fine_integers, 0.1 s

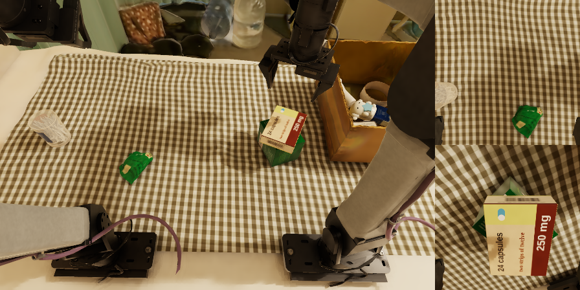R 301 -154 184, -8 -2 -100, -45 -89 5, 90. L 279 271 313, 48 -1 -88, -2 -100 0, 90. Camera -70 -3 548, 53 2 -85, 2 -100 -1
30140,-15382,18389,30193,-7250,-1158,8960,27878,27053,31294,30424,-380,7774,8960

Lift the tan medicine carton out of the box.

29488,-15603,18585,30018,-7191,-1458,8960,27878,27053,31295,30424,-380,7775,8960
